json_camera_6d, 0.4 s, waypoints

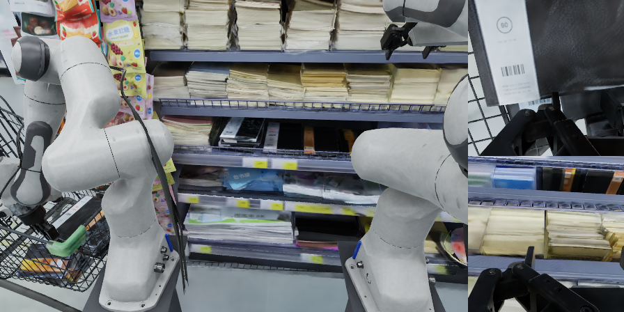R 445 -257 856, 10 39 91, -99 0 11, 88. L -636 297 1162, 22 79 57, 82 17 -55, 47. Camera 732, -5 -81 -58
{"right": {"position": [0.445, -0.257, 0.856], "rotation": [-0.041, 0.919, -0.392, -0.994, 0.001, 0.108], "gripper": 0.088}, "left": {"position": [-0.636, 0.297, 1.162], "rotation": [0.534, -0.585, 0.610, 0.817, 0.171, -0.551], "gripper": 0.047}}

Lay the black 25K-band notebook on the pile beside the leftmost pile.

{"right": {"position": [0.445, -0.257, 0.856], "rotation": [-0.041, 0.919, -0.392, -0.994, 0.001, 0.108], "gripper": 0.088}, "left": {"position": [-0.632, 0.290, 1.170], "rotation": [0.524, -0.580, 0.623, 0.830, 0.185, -0.526], "gripper": 0.060}}
